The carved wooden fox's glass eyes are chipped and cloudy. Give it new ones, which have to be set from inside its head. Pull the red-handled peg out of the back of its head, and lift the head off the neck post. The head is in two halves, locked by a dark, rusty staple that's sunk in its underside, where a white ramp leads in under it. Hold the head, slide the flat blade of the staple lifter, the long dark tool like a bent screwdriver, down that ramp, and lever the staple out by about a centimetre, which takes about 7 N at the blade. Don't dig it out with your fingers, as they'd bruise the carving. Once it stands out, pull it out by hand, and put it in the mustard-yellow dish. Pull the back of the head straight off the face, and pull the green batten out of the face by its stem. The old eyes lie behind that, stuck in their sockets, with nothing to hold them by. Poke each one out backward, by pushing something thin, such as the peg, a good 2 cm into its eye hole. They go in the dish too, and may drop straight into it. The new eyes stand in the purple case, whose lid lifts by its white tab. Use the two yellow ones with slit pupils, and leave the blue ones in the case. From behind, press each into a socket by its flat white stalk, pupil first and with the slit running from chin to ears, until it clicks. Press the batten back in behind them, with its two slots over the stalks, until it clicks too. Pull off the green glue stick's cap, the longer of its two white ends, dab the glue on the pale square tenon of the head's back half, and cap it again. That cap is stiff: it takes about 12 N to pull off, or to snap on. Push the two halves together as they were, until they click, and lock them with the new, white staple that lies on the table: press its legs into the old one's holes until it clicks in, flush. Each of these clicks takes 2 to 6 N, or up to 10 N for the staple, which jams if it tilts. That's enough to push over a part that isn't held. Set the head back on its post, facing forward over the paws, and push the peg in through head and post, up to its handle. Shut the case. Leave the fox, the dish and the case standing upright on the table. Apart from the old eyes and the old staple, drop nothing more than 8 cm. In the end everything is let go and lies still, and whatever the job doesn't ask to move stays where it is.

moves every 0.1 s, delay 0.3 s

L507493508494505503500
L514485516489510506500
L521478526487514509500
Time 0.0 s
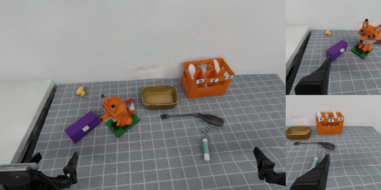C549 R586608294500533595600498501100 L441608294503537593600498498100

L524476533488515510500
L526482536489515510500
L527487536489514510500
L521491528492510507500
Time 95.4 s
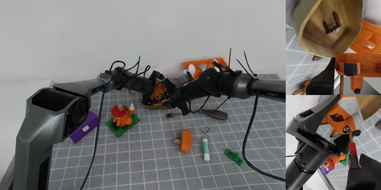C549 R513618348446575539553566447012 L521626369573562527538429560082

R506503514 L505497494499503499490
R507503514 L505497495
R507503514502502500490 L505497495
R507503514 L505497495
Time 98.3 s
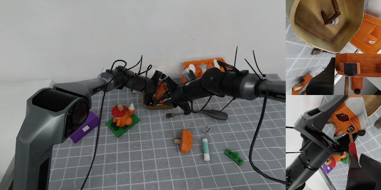C549 R514614347447574541552567448012 L524624367576561523538430560082

R500500498 L498502501
L498502501
L498502500
L499502500
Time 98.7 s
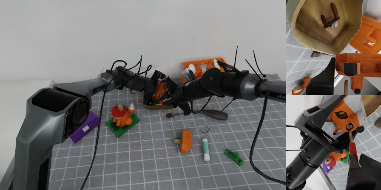C549 R514614346446574541553567448012 L523625368575562525538429560082

hold
hold
hold
hold
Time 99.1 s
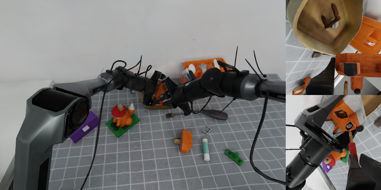C549 R514614346446574540553567448012 L523625368575562525539429559082

R500500502502501500490
R500501503503502500490
R501502506503502500490
R502502508502502500490
R502503508
R501504509
R501507512
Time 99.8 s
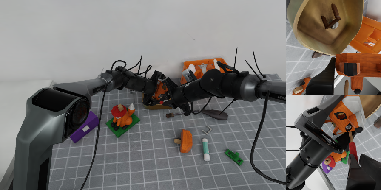C549 R514615346447574542553567448012 L523625368575562525539430560082

R501508514
R501508515
R501506512
R501506511
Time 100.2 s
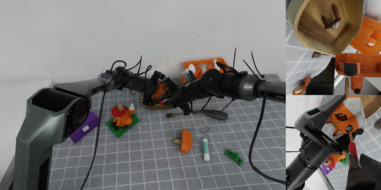C549 R514616347447574542553567448012 L523625368575562525539430560082

R502507512
R502508514 L501498499
R503509515 L502498498
R504508513 L502497498
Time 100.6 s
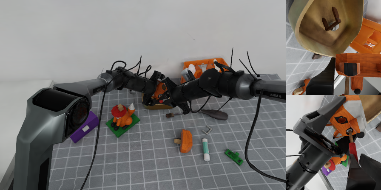C549 R514617349447574542553568449012 L522626368574562526538430560082

R505507511 L503497497
R505507509 L503497497
R505506508 L502497498
R505505508 L502497498
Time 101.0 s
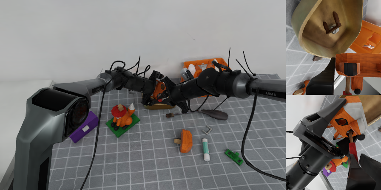C549 R513618351446573542553568449012 L521626369573562527538430560082

R504505508 L502498499
R503504506 L501498500
R502502504 L500498501
L499498501
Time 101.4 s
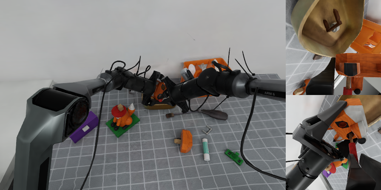C549 R514618352447573542553568449012 L522626368574562526538430560082

L499499502
L499500502
L499501502
L498501502
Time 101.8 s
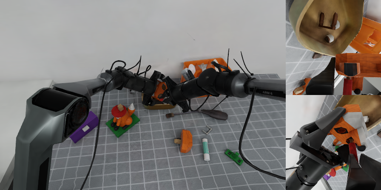C549 R515620353448573543552568448012 L522625368574562525539430560082

L499501502
L499501502
hold
R498494492
R496489484
R497485478
R497483475
R499486475503497496490 L488493505504498506490
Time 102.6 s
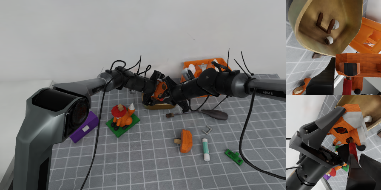C549 R515619353447573543552568448012 L522625368574562525538429560082

R500490475506495493490 L477485509509497511490
R501497483509493491490 L469484513513496516490
R502502491510493490490 L464489514515496518490
R502505497511492490490 L462496512516497519490
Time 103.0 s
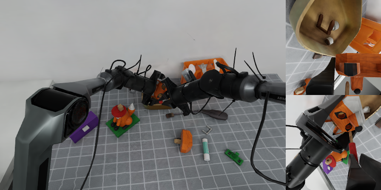C549 R513614345448573543554568450012 L521624368572564526541429558082

R502506500511492490490 L462499510516498519490
R501507502511491490490 L464498508516500519490
R501508503511491490490 L466495507517502519490
R501510503511491490490 L469493504517504520490
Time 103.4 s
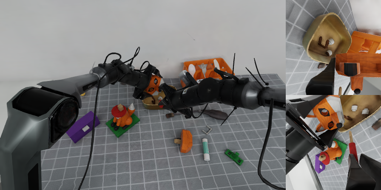C549 R513615342452574546565566462012 L511620372559570540553429547082

R501513503510490490490 L472492501517506520490
R501514503510490490490 L476491497517508520490
R501513503510490490490 L480491494516509519490
R501512503510489490490 L484491490515511519490
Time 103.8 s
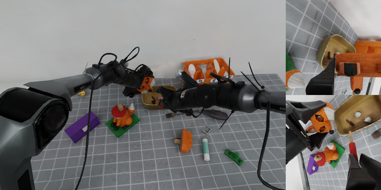C549 R514616343454573551574563477012 L502618374546573551568434532082

R501512502509489490490 L488491487514512519490
R501511502509489490490 L492492483513514519490
R501512502509489490490 L494493481513515519490
R501511502509489491490 L496495478512516518490
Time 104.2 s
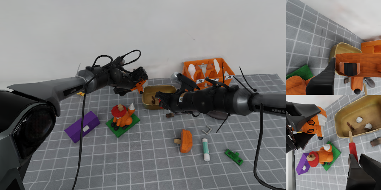C549 R514620345456572554582557492012 L495615371537572558583446515082

R501511501508489492490 L498496477512517518490
R501511501508489492490 L499497475511518518490
R501511501508488492490 L500497473511518517490
R502512501508487491490 L501499471510518516490
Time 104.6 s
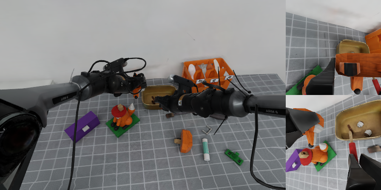C549 R514622346456571556587548507012 L493614364533572561593462494082

R502512501508487491490 L502500470510518516490
R503511501508486492490 L503502469509519515490
R503511501508486492490 L504503467509519514490
R502511500507485493490 L505505464509520512490
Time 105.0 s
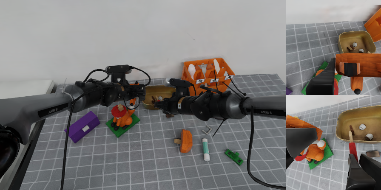C549 R514625346455570556589540522012 L492613355532572562594482473082

R501512499507484493490 L505507462509521511490
R500512497507483493490 L504509460508521511490
R499513495508482492490 L503511459507521510490
R496513492507481493490 L501514458506521508490
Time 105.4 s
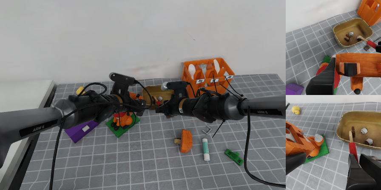C549 R515628347453568556587528540012 L492615343534572561588499452082

R494513490508479493490 L500515458505521507490
R492512487507478493490 L499517458503520505490
R491512484507478494490 L498518459501519504490
R490513481506478495490 L496520459499518504490
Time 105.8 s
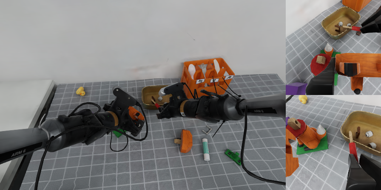C549 R514631346447567552579518558012 L491619329539572557574512434082

R489514479505478495490 L494521459497517503490
R493511484503484496490 L495515471497511502490
R493511483502485497490 L495517471496510501490
R492513481502484497490 L494520467494511501490
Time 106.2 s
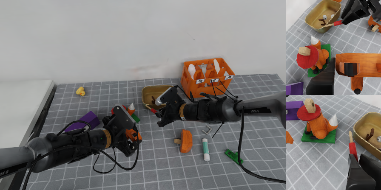C549 R511634341439566544564508577012 L489625316546574549557518420082

R493513482501485497490 L495519470494510501490
R493517480501485497490 L496521467493510501490
R493518480500485498490 L496522467492510500490
R493518480500486498490 L496524466491510500490
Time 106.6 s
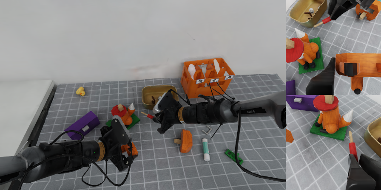C549 R508637337434567535550503587012 L487630307550577540546516413082

R495515483500489498490 L497520472493508500490
R496515486500491499490 L499519478494506500490
R497517489500493499490 L499519482494505500490
R497517490499494499490 L500518485494504499490
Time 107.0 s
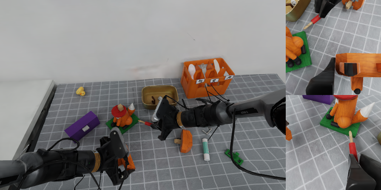C549 R506641332431568526537501593012 L485635298553579530537510408082

R498515491499496500490 L500516486495503499490
R498511493499497500490 L500514487496502499490
R498509494 L499512488496501499490
R498509494499498500490 L499512488496501499490
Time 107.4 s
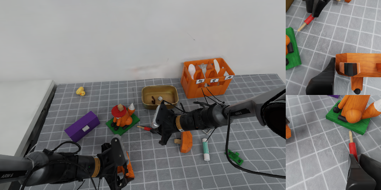C549 R506646330431569522530500595012 L485640293554581523532506405082

R498509494499498501490 L499511488496501499490
R497509494498497501490 L499511489496502499490
R498507494 L499508490496501499490
R498504496 L499506492497500499490
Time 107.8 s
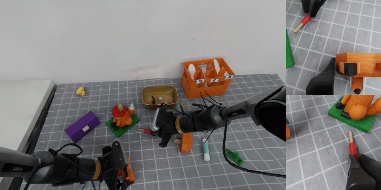C549 R505649329430569520528500596012 L485643292555581521530504405082

R498502497 L499504492497500499490
R499502497 L499504492
R499502497 L499504492
R499502497 L499504492
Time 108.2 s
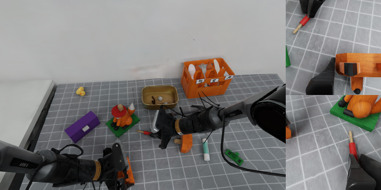C549 R505650328430568519526501596012 L485644291555581519529503404082

R499502498 L499503494
R500502498 L500501497
R500501499
hold
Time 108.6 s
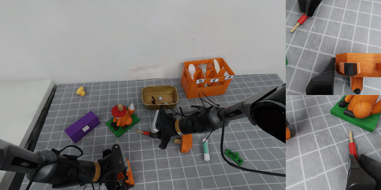C549 R505650328429568518526501597012 L485645290556581518529501404082

hold
hold
hold
R501501499500501500520 L500500499500500500518
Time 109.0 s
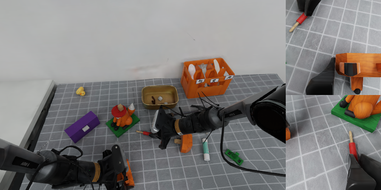C549 R504650327429568518525501597012 L485645289556581518529501404082

R501501499500501500520 L500500500500500500518
R501501499500500499514 L500500500500500500514
hold
hold
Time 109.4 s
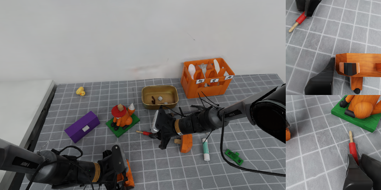C549 R504651327429568518525502597023 L485645289556581517529501404091

hold
hold
R501492500 L490490497
R501484500 L480479494
R501482501 L478478492
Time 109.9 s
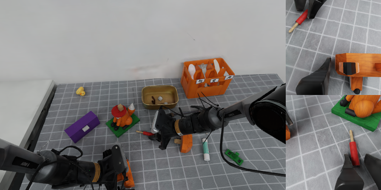C549 R505651327429569517526502597030 L485645289556581517529500404099

R501479500 L470485499500493503500
R503478500 L463491508500486503500
R503480500501501500500 L466494511500485503500
R505483500 L465501510501486504500
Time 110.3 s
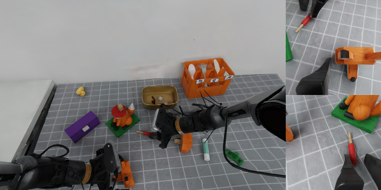C549 R505648327430569518526502597030 L480639288558580518529500404099

R507486499501501501500 L462507509501487505500
R508487499 L458511510502487506500
R507490500 L469509507502491505500
R509489500501500502500 L470512508501489504500
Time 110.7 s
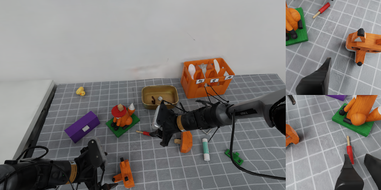C549 R506642326430569518526501597030 L470637291552581527545501411099

R511487499501500503500 L466515510500485504500
R510488498501500503500 L467514510501485504500
R511487497501500503500 L473512516501482503500
R512487496501500503500 L479510521501479501500
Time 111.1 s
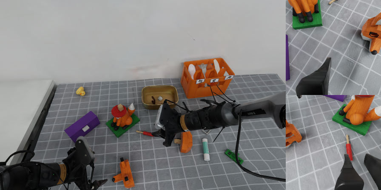C549 R508640325430569519526501596030 L459640294545583534556504417099

R513486496501500504500 L486507526501476499484
R512486497502499504500 L492505529502476499484
R511486497502499503500 L499502529502476498477
R511486496502499503500 L502499530503476497484
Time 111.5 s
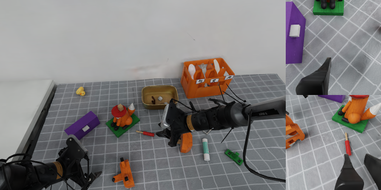C549 R512637324428567519528502596030 L452644300536582544572506431095

R511486496502499503500 L505497526503476497478
R511487496502499503500 L506497523502476497484
R511486496502499503500 L505497517502476497477
R511486496502499503500 L503498513501475497484
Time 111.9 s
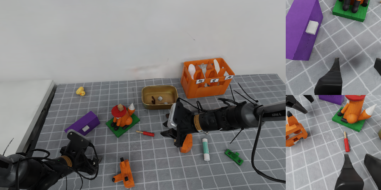C549 R516634322427565520528502596030 L453645309524581553588505452064

R512485495502500503500 L499499508500475498478
R513485495501500503500 L497499506499474498484
R513486494501500504500 L495498506500474499479
R513486494501500504500 L494497507500475499486
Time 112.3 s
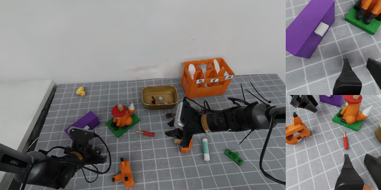C549 R520630321426563521529502596030 L454644314511580559597503477033

R513487493501500504500 L492494511501475498487
R512486494502500504500 L492491516503475498493
R512487494502500503500 L493491518504477499500
R510488495502500503500 L493492518504479500500
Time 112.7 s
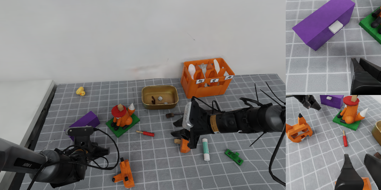C549 R524627319424561522529502596030 L452643317494579561600503506004

R508490496502500503500 L493493516503484500500
R508491496501500503500 L495498513502487500500
R508491496 L497502510502491500500
R507491496 L497504509502492500500
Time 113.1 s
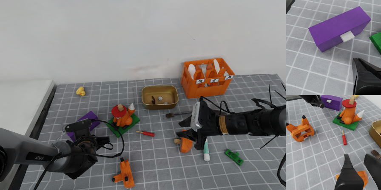C549 R528624317423559523530502595030 L449640323477576560594501534000

R506491496502499502500 L498504509502493500500
R506491496 L498504509502493500500
R507492496501500503500 L498504509502493500500
R505493497 L499503508502494500500
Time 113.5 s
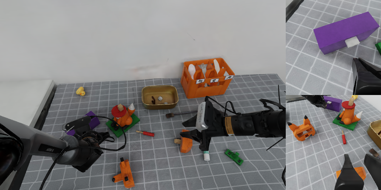C549 R530622316422558524530501595030 L447642326472576559591502541000

R503494498 L500501506502496499500
R501495499 L501499504502497499500
R501496499 L501498503
R500496500 L501498503
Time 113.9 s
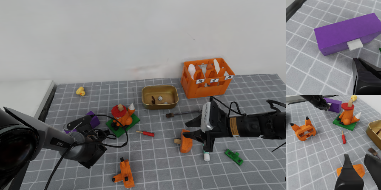C549 R532621315421557525531501595030 L446643328467575558589503546000

R500496500 L502499503
R500497500 L502499502
L502499501
hold
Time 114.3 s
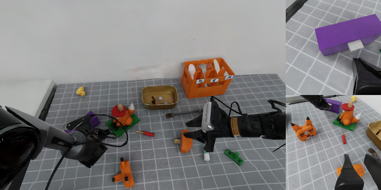C549 R532620315421556524530501595030 L446643328467574558588502548000

hold
hold
hold
L497503505
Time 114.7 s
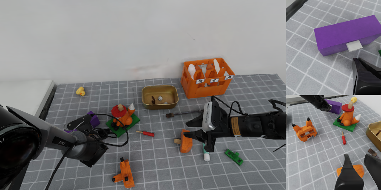C549 R532620315420556524530501595030 L446643328467574558587501549000

L493506510
L492504510
L493500509
L494491506
L495483505
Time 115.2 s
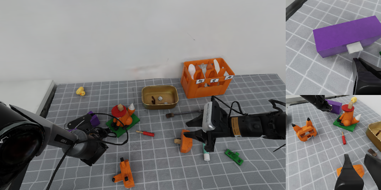C549 R532620315420556524530501595030 L446644330466574558587501549000

L494478506
L492476508
L489479510
L488481511
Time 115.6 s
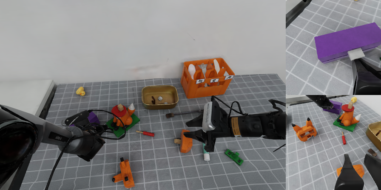C549 R532620315420556524530501595030 L444641332466574558587501549000

L486484513
L485486514
L487490514
L489493512
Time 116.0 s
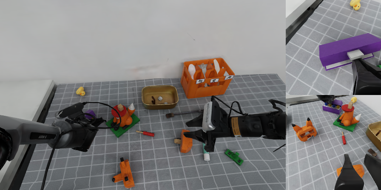C549 R532620315420556524530501595030 L440635336466574558587502549000

L490496511
L491497511
L490499512
L490501512
